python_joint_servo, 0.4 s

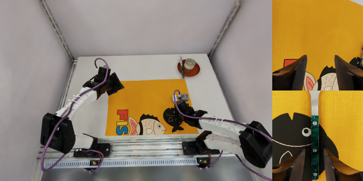R joints 36 60 17 -13 23 28, 203 -216 24, 64 0 -77, 1 -100 1, 33. L joints -20 75 55 -26 3 -42, 322 154 167, 63 -29 -72, 17 -85 50, 49. Camera -190 50 916, 55 0 -83, -2 -100 -1
right.servo_j([0.636, 1.039, 0.297, -0.227, 0.399, 0.491])
right.gripper.move(0.033)
left.servo_j([-0.349, 1.309, 0.962, -0.453, 0.060, -0.729])
left.gripper.move(0.049)

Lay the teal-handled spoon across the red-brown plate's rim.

right.servo_j([0.634, 1.038, 0.288, -0.217, 0.391, 0.481])
right.gripper.move(0.034)
left.gripper.move(0.050)
